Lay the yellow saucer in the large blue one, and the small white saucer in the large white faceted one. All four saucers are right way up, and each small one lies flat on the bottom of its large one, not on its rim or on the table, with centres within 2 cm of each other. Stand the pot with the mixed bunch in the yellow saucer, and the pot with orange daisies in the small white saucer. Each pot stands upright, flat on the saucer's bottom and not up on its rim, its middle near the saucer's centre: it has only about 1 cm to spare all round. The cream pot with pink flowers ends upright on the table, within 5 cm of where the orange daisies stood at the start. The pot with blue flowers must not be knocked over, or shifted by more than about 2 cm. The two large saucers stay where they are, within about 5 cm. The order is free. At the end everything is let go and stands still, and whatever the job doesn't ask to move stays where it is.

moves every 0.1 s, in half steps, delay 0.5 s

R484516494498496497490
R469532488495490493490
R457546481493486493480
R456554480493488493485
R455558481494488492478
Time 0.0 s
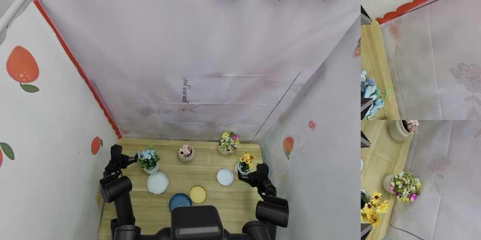C561 R591773332477556579596498530107e590768214 L429774355521556580597501474107e441775245

R456560480494488492485e524476468
R459562480494490492479e528476473
R463564479493490490485
R463566482496492491478
R464564484497492492485
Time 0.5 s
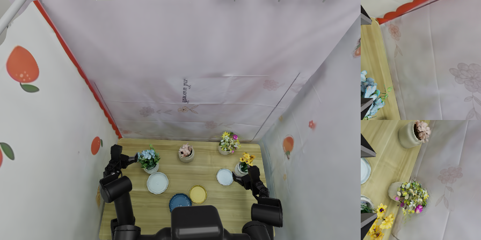C561 R582782329474560576592493537083e591766209 L429774355521556580597501474107e441775245

R462566480494490492479
R465562481496490491485
R475538486497494495491
R478534486497492495492
R478536489498490494494e517494503
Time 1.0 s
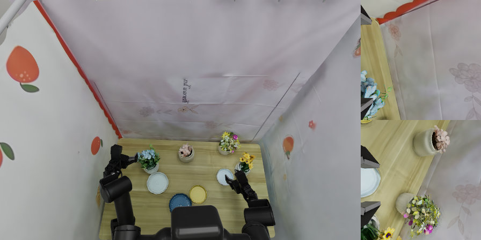C561 R573796325473564572588486545052e594761203 L429774355521556580597501474107e441775245

R476538487498492494500
R484524492
R489520495499496498500
R493522497
R495522496499496498500
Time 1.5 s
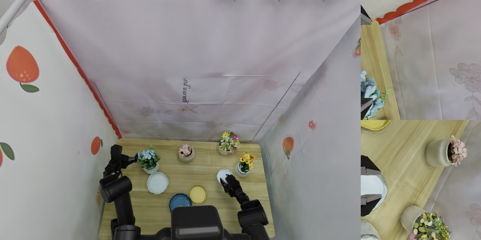C561 R566808322473567569584482551031e596760202 L429774355521556580597501474107e441775245

R494518499
R497514500
R496512501500498497500
R496512498
R494510499
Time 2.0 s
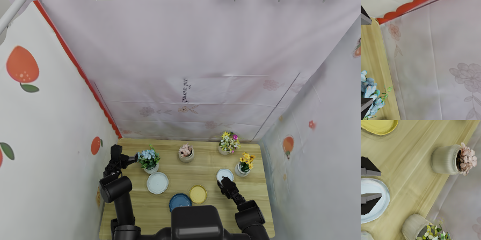C561 R563814320472569567582480554029e597760203 L429774355521556580597501474107e441775245

R497512500
R497506500
hold
hold
hold
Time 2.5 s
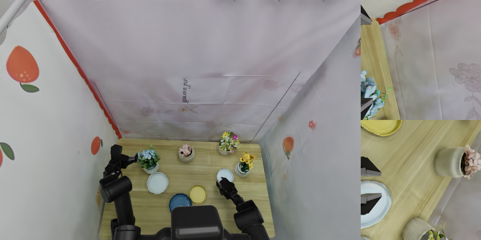C561 R562817320471569567580480556029e597760203 L429774355521556580597501474107e441775245

R498518504
R499534508
R503546508
R503548508
R501532504
R500520503
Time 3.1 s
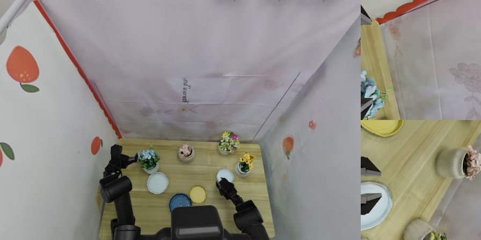C561 R562819320471569567580479556029e597760204 L429774355521556580597501474107e441775245

R501516504
R501512502500498500471
R500504500500498500471
R500502500498500501484
hold
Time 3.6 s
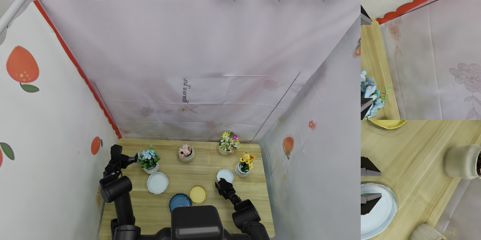C561 R562828322472569567580479556029e596762206 L429774355521556580597501474107e441775245

hold
hold
R502490499
R500478500
R500462503
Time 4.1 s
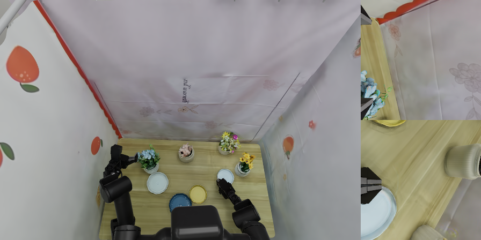C561 R562830322471569567580479556003e596763207 L429774355521556580597501474107e441775245

R501454502
R501468502
R501488502
hold
hold
hold
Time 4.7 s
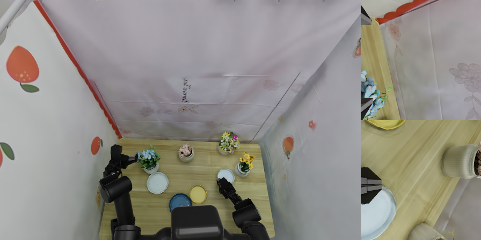C561 R562825322471570566580480556003e596762206 L429774355521556580597501474107e441775245

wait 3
R477490499502490499497
R457484498502480499497
R439488497500472500497
R432496497500468500497
R427502498502468499497
R431506495502468499497
R429504494500468500497
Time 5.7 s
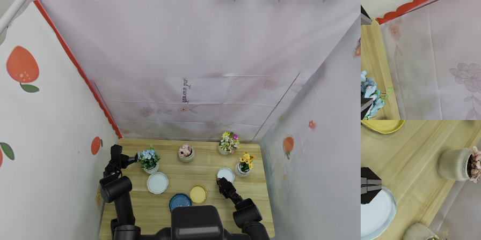C561 R560822322468569565577479560003e598762207 L429774355521556580597501474107e441775245

R431502495500468500497
R429500496500468500497
R431500495502468499497
R431498495502466499497
R431498495500468500497
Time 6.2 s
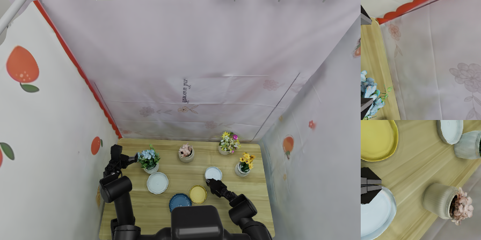C561 R542821320451569553558479579003e603762215 L429774355521556580597501474107e441775245

R431496495502468499497
R429496494502468499497
R428496495500470500497
R428496495500470500497
R429496494503470500497
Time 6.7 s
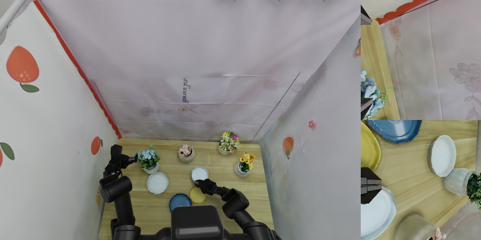C561 R524821318438569536532480593003e604765228 L429774355521556580597501474107e441775245

R429496494503470500497
R428498492500472500497
R429498494502472499497
R458500496502484499497
R464500498500486500497
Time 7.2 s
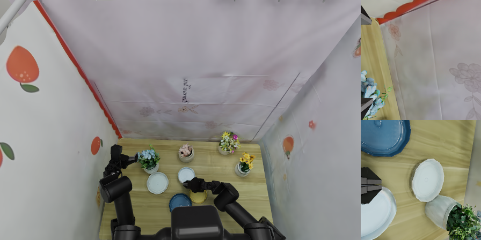C561 R506820315430569517504480598003e600768241 L429774355521556580597501474107e441775245

R459504494500484500497
R455500495503484500497
R473502497502490499497
R479504498500492500497
R479506498500492500497
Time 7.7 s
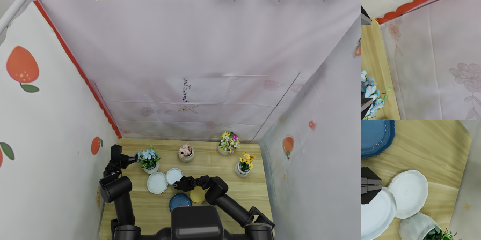C561 R491820312428569502483480596003e592770252 L429774355521556580597501474107e441775245

R479504498500492500497
R482504498500492500497
R484504499
R486504498500496500497
R486502498500494500497
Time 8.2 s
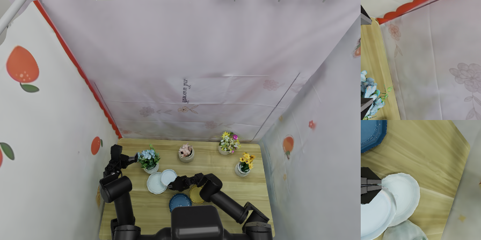C561 R484820311428569495473479594003e588770257 L429774355521556580597501474107e441775245

R486502498
R487502499500496500497
R492502499e500494517
R496500501e503494515
hold
